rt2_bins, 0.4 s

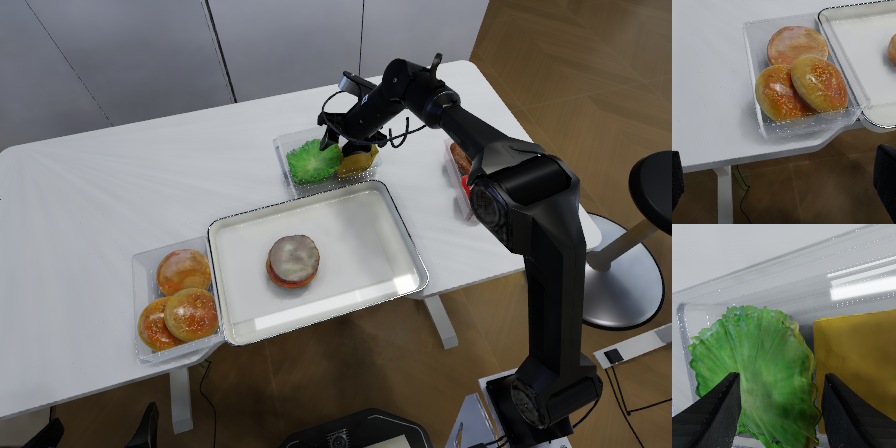R 514 -111 76, 30 45 -84, -13 -85 -50, 44. L 94 266 159, 81 -6 -59, -9 -100 -2, 100. Camera 11 12 639, 50 -12 -86, -24 -97 0

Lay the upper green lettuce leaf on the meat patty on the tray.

0 128 135 144 146 125 126 189 128 128 128 128 128 128 0
